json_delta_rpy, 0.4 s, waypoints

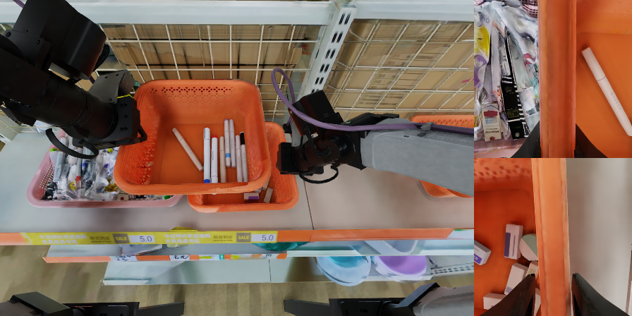R 331 -129 73, 33 22 -92, 4 -97 -22, 26. L 309 186 221, 36 -19 -91, 3 -98 22, 13. Camera 53 4 553, 53 -2 -85, -1 -100 1

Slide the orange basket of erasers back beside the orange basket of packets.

{"right": {"position": {"x": 10.3, "y": 7.4, "z": 2.4}, "rotation": {"roll": 1.6, "pitch": -1.9, "yaw": -0.5}}, "left": {"position": {"x": 0.1, "y": -0.1, "z": -0.1}, "grip": 0.00}}
